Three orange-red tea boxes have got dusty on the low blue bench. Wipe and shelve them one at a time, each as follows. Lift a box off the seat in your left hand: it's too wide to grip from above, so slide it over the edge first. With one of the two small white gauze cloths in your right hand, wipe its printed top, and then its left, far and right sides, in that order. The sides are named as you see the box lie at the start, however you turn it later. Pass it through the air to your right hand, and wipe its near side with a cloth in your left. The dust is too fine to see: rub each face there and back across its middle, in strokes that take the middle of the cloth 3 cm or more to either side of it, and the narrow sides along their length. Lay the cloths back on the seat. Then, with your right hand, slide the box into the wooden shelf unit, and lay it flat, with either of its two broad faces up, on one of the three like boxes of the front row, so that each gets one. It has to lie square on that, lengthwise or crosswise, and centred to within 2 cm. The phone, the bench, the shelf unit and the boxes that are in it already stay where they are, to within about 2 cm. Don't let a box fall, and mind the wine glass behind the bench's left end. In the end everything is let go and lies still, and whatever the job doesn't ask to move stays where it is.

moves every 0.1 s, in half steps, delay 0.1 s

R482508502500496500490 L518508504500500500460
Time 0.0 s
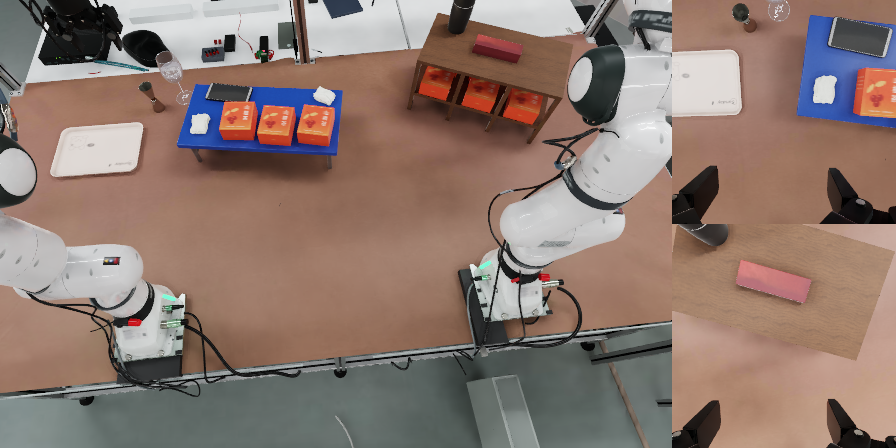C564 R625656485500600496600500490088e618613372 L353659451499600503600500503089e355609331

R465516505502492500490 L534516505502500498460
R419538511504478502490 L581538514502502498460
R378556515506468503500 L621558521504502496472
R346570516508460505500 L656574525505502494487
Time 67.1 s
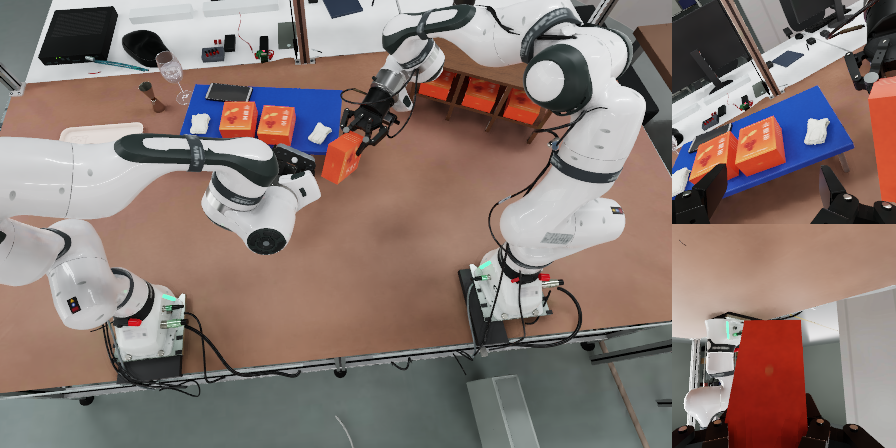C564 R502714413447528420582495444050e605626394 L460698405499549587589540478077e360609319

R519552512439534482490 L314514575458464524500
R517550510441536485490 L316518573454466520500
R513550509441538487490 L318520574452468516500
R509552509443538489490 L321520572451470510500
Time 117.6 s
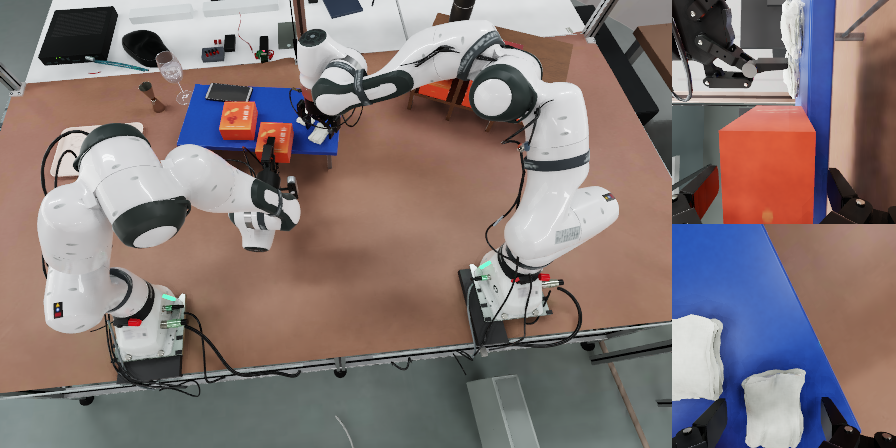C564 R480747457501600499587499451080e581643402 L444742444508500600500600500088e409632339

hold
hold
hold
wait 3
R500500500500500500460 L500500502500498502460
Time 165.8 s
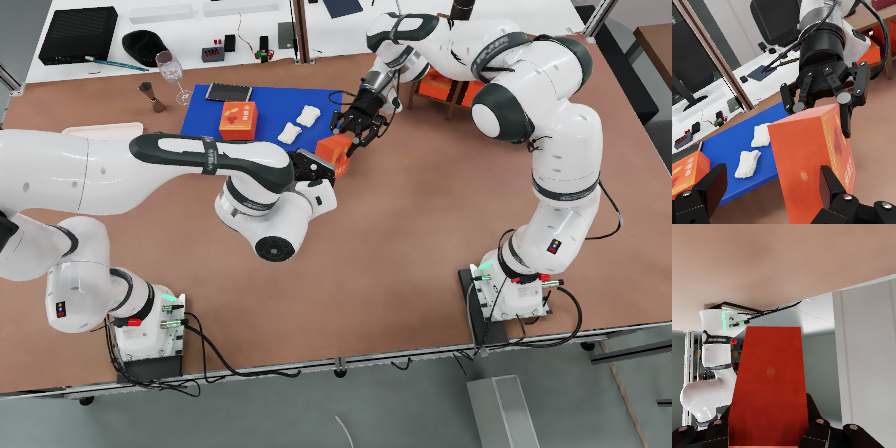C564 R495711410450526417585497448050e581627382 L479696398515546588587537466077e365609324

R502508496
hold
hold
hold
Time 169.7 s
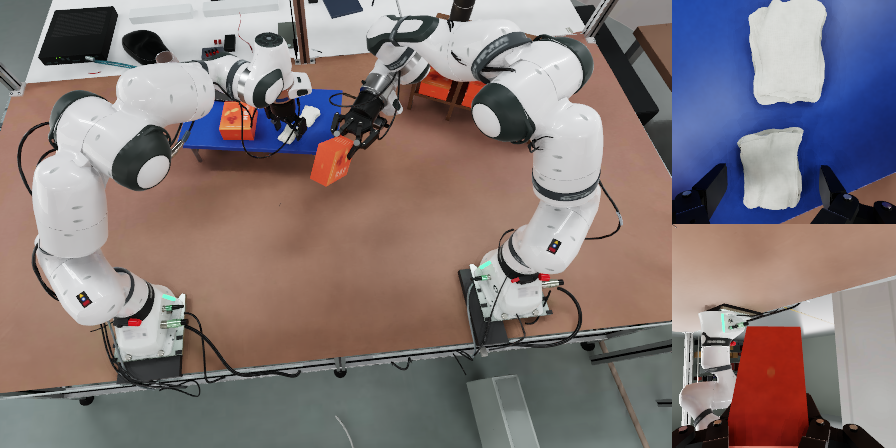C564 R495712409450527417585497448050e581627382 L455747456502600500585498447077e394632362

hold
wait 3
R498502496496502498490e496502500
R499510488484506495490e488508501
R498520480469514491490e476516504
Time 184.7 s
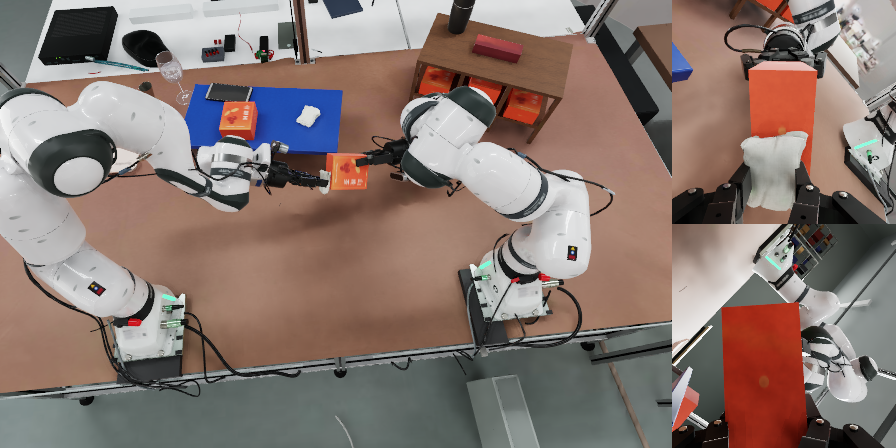C564 R504737420409480464539432438050e551657379 L485742407591542506535433435037e380619352

R502508498 L498494500
R502508498 L498494504
R504508500 L498492504
R504508500 L498492504
R504508500 L498492504
R504508500 L497494506
R502508500 L497494506
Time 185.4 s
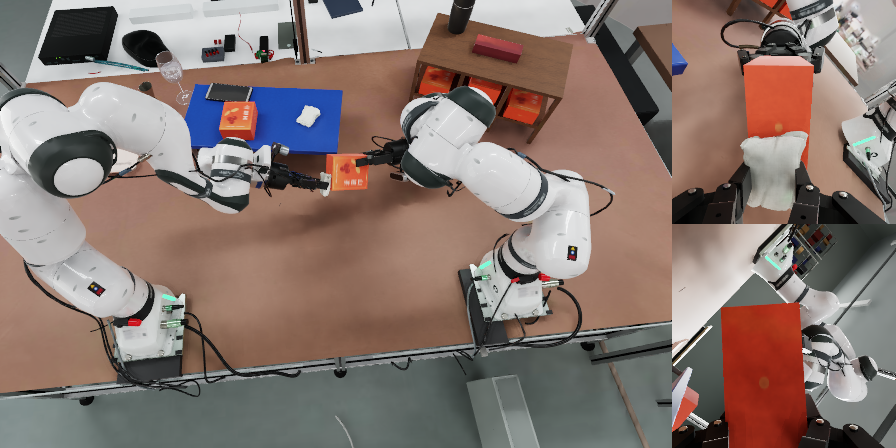C564 R504737420409480464539432438050e551657379 L485742406591542505535433435037e380619352

R502508500 L495494506
R502506500 L495496508
R502504500 L493496507
L493498505
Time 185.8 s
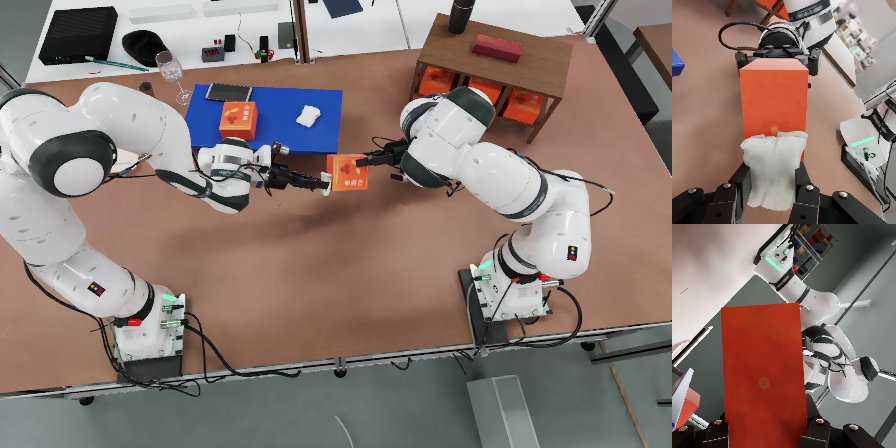C564 R505738420409480464539432438050e551658379 L485742406591541505534432435037e380619352

L496498504
L498496502
L498496502
hold
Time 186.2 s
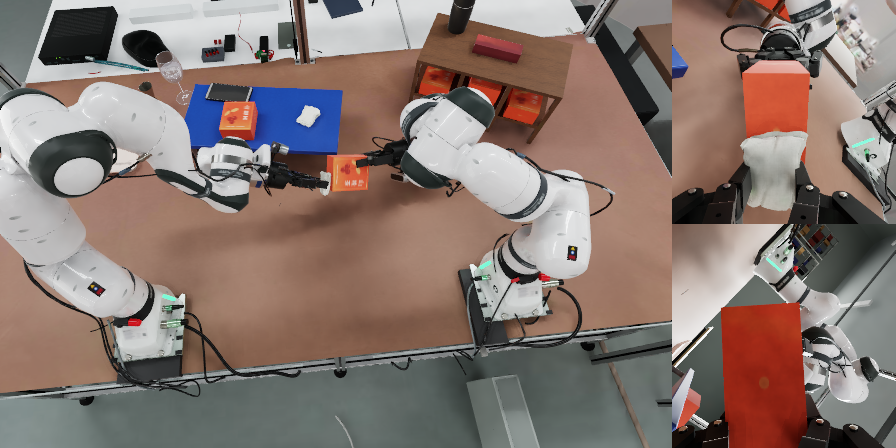C564 R505738420409481464539432438050e550658379 L485741406591541505534433435037e380619352

hold
hold
hold
L498502498
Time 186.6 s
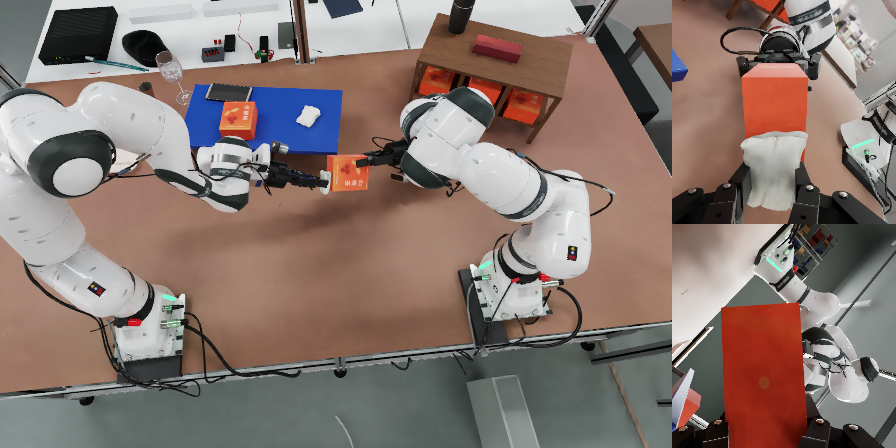C564 R505738420409481464539432438050e550658379 L485741407591541506534433435037e379619352

L498502498
L498502498
L500502496
L502502496500498500490
L504502496
L499498494500500498490
L493494491
L473488487
L455480484
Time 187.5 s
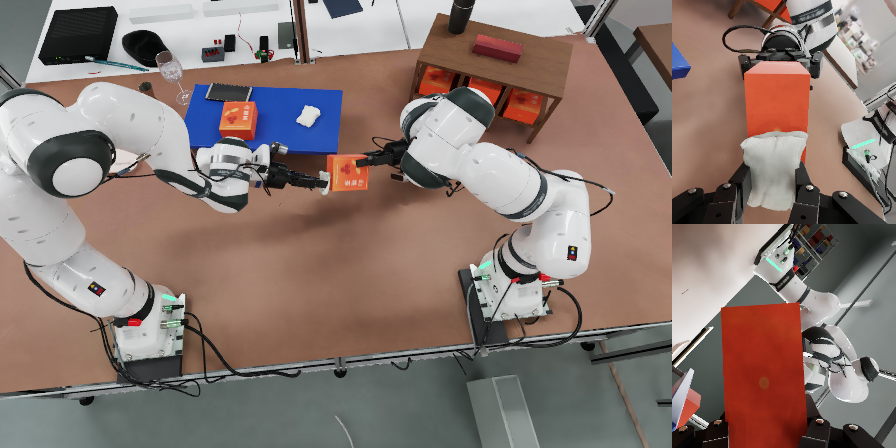C564 R505738420409481464539432438050e550658379 L484741406591541506535432435037e379618351

L457478484
L463478485
L479484486
L491490489
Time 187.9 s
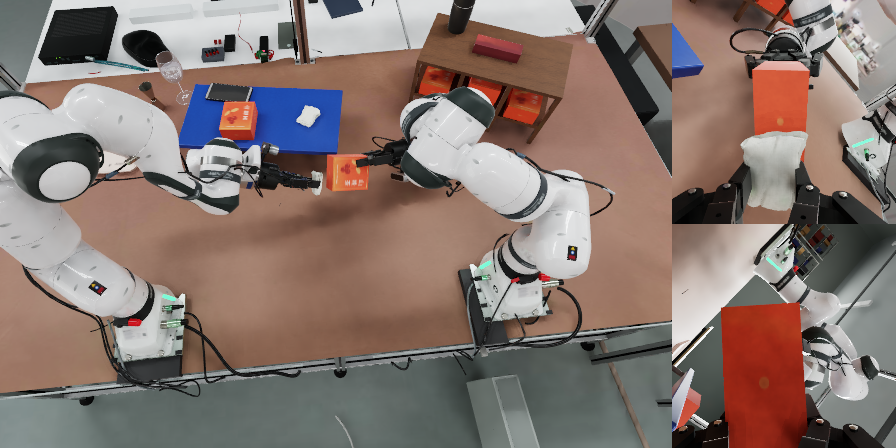C564 R505738420409481464539432438050e550658379 L478739405591541508536433435037e376616348

L497494492
L501496494
L502496496
L500498496
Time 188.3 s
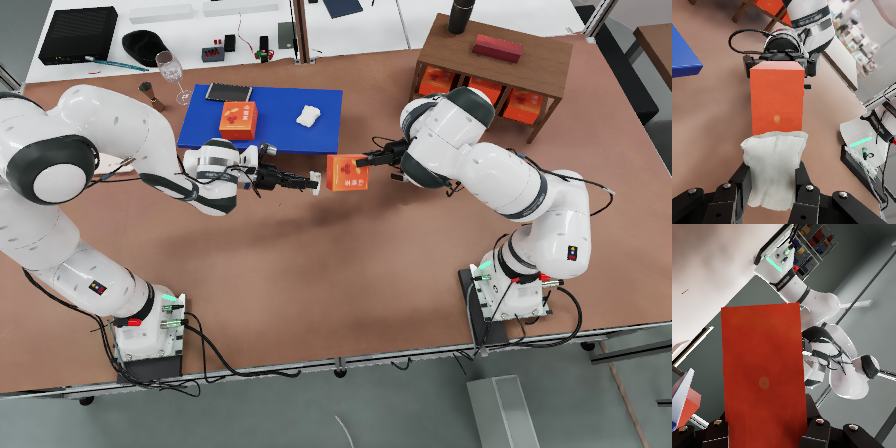C564 R505738420409481464539432438050e550658379 L478739404591541507535433435037e375616347

hold
hold
hold
hold
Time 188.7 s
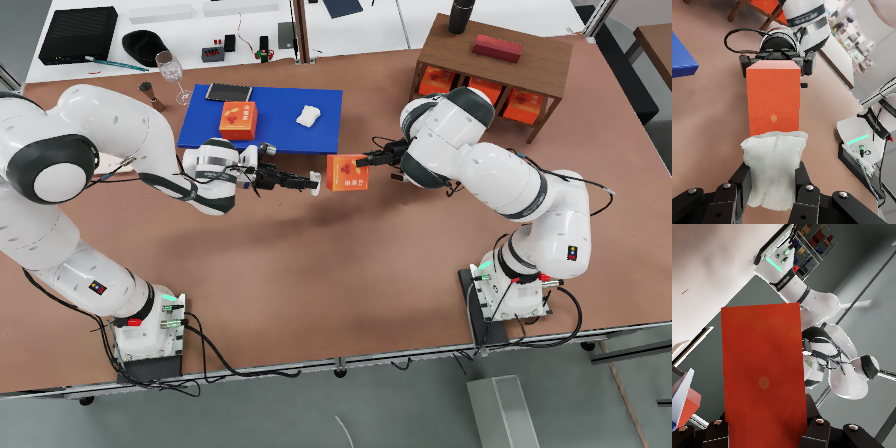C564 R505738420409481464539432438050e550658379 L477738404591540506534433434037e375616347

hold
R500498502498504502490 L503488514
R499496506495506506490 L503474528498502502490
R499488514489516515490 L508440569493504505490
R498480522482526524490 L512408606491504509490
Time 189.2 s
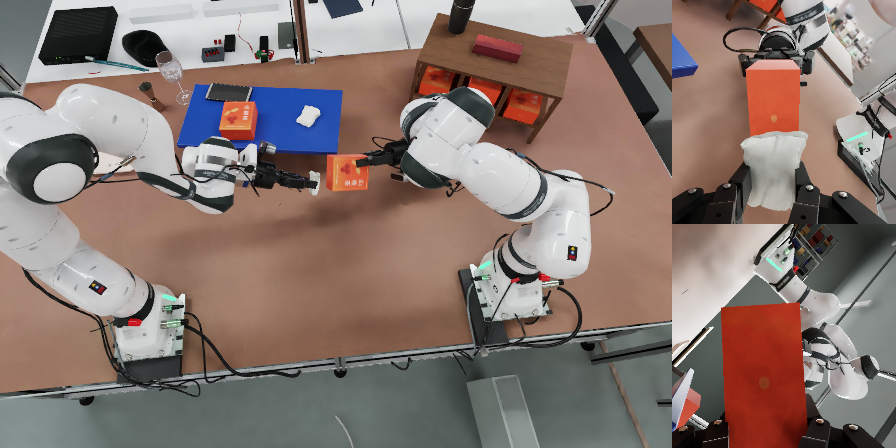C564 R505738420409480464539432438050e551658379 L477737405591541504533433434037e374615347

R500476526475534530490 L526392633491504511490
R505472529473538532490 L537392644493504513490
R508470527477532528490 L541422616493502511490
R508468523482526522490 L542452590495498508490
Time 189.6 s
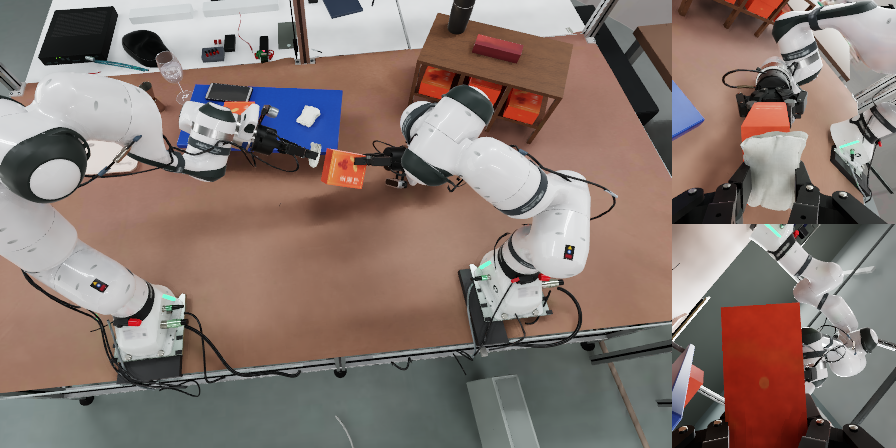C564 R503737422408467478539431439050e551660382 L478721421589546496533431435037e372615346

R504468518487518515490 L537490556495498506490
R503468514491512511490 L533514537
R501470512491510507490 L533524529
R501470510491510507490 L536526525
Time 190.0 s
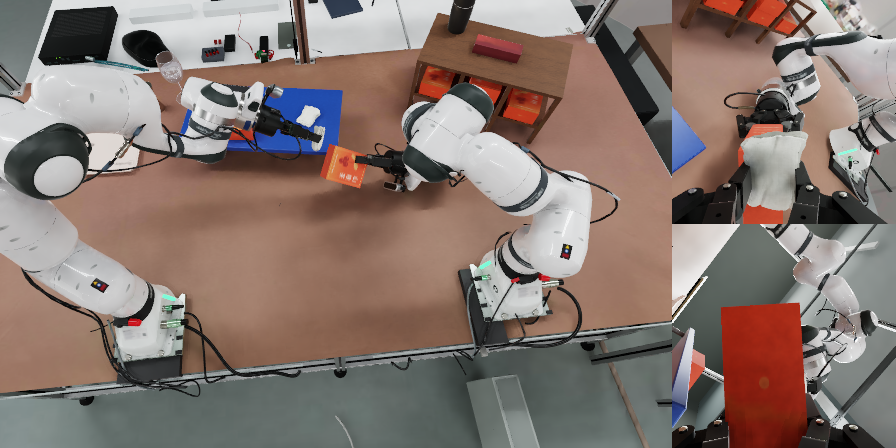C564 R504737424409462485539431439050e552660385 L481715427588548495534431436037e372615348

R501470510493510507490 L542524524
R501474508493508505490 L546524522
R501482506496506504490 L552524521
R502490504 L558526521
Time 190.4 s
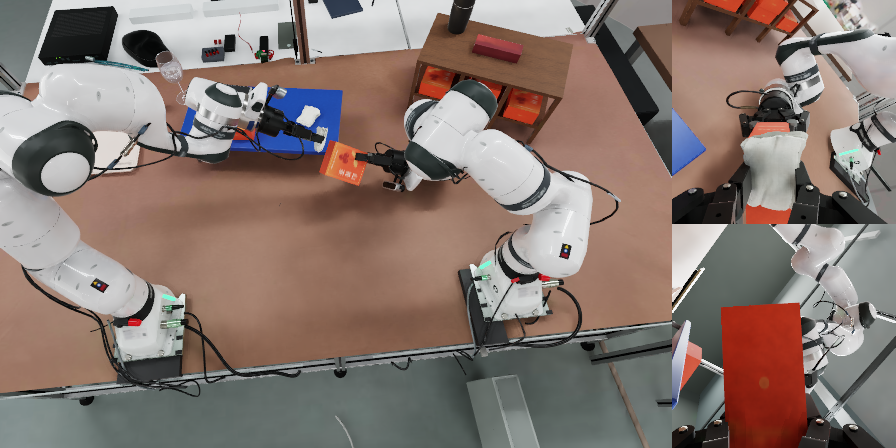C564 R504734424410459488540431440050e554658385 L483717428588548494534431436037e374616350

R500500504 L556526521
R496508502 L554526523
R494510499 L546522522500494500490
R494510499 L538516524500494500490
